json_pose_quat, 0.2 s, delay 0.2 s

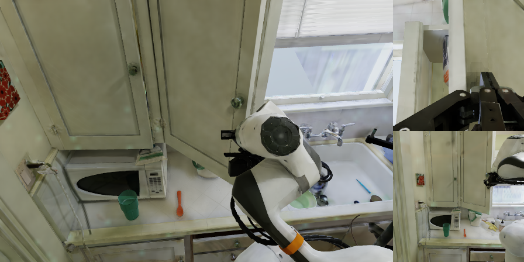R 258 -107 600, 65 -45 -61, 58 81 1, 0. Camera -132 365 1077, 62 -49 -61, -62 -78 0
{"arm": {"position": [0.258, -0.107, 0.600], "rotation": [0.423, 0.276, 0.854, -0.129], "gripper": 0.000}}

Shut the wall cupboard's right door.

{"arm": {"position": [0.282, -0.170, 0.592], "rotation": [0.417, 0.260, 0.862, -0.126]}}
